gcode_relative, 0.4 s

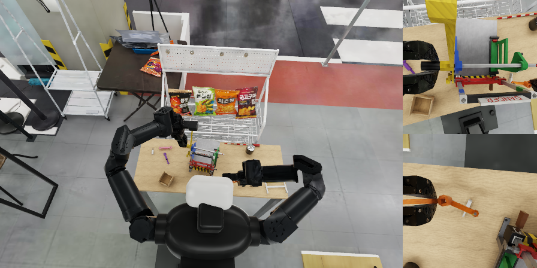R 356 -217 63, 22 2 -98, 97 8 22, 10. L 514 120 223, -10 -25 -96, -98 21 4, 18. Camera -125 42 1408, 52 -1 -85, 2 -100 3

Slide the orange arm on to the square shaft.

T1 G91 G1 X32.0 Y6.6 Z20.0 A-1.3 B-11.1 C11.7 S0.0
T2 G91 G1 X0.0 Y0.0 Z0.0 A0.0 B0.0 C0.0 S0.0
